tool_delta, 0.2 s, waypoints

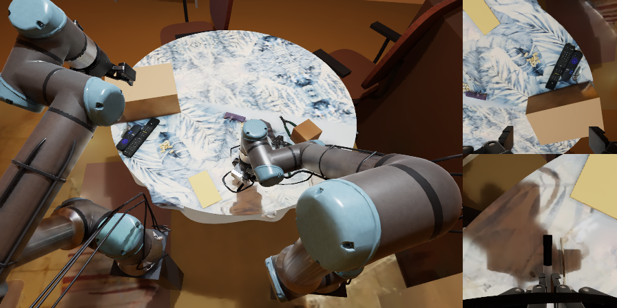R 83 911 470, 0 100 0, -81 0 59, 9. L -317 527 580, 3 88 47, -100 1 6, 87. Camera 952, 2 84 54, 100 -3 0

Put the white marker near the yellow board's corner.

R503498498500500502491
